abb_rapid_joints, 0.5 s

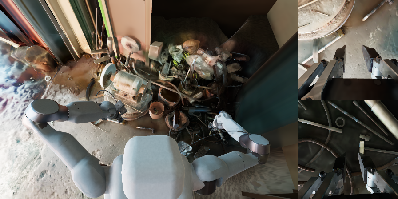R joints -22 26 -57 65 127 -34 23, 347 -522 65, 2 0 -100, -49 -87 -1, 22. L joints -47 -47 119 -111 -102 33 -10, 389 190 269, 11 -13 -99, -76 -65 0, 29. Camera 10 18 1503, 39 -3 -92, -3 -100 2
T_ROB_R: MoveAbsJ [-22.1,26.0,-57.4,64.9,126.7,-33.9,23.0], vmax, fine, tool0;
T_ROB_R: g_MoveTo 22.5;
T_ROB_L: MoveAbsJ [-47.1,-47.0,118.6,-111.1,-101.7,32.6,-9.8], vmax, fine, tool0;
T_ROB_L: g_MoveTo 29.3;

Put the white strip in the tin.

T_ROB_R: MoveAbsJ [-20.5,28.6,-63.1,58.4,126.2,-34.1,17.3], vmax, fine, tool0;
T_ROB_R: g_MoveTo 22.0;
T_ROB_L: g_MoveTo 30.1;
